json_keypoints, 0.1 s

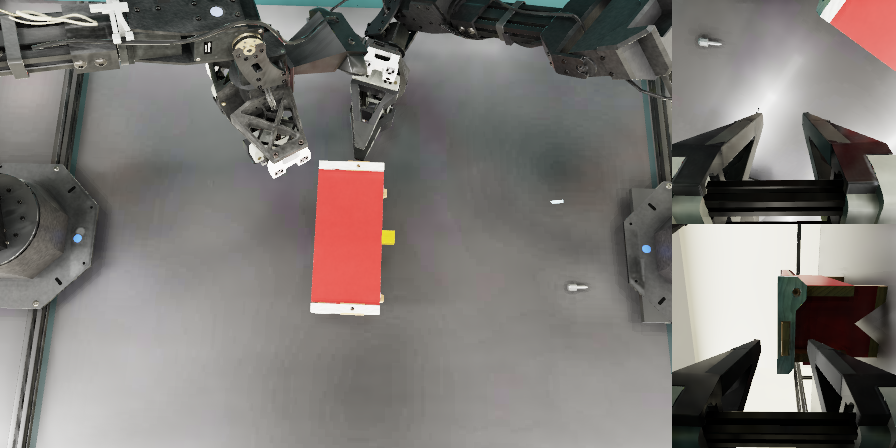R 121 2 91, -96 29 -1, 1 0 -100, 36. L 89 120 156, -12 5 -99, -83 -55 8, 29. Camera -173 14 812, 25 2 -97, 3 -100 -1
{"right": {"points": [236.0, -32.5, 91.8, 120.9, 2.1, 118.5, 121.4, 2.2, 62.9]}, "left": {"points": [103.6, 114.1, 274.9, 68.6, 106.3, 157.8, 109.7, 133.4, 154.1]}}

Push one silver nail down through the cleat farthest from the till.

{"right": {"points": [236.0, -32.5, 91.8, 120.8, 2.1, 119.2, 121.4, 2.2, 62.2]}, "left": {"points": [137.0, 143.7, 251.1, 102.5, 122.8, 135.5, 126.6, 164.9, 131.0]}}
